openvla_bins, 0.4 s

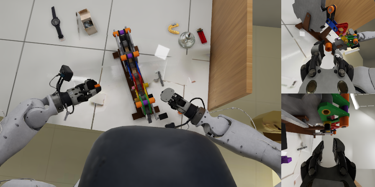R 92 3 888, -84 -52 13, -1 -23 -97, 29. L -177 -25 885, 84 -38 37, 52 45 -72, 23. Camera 1030, 0 -21 -98

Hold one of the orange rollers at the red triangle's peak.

128 128 128 128 128 128 62 193 122 110 172 164 151 0
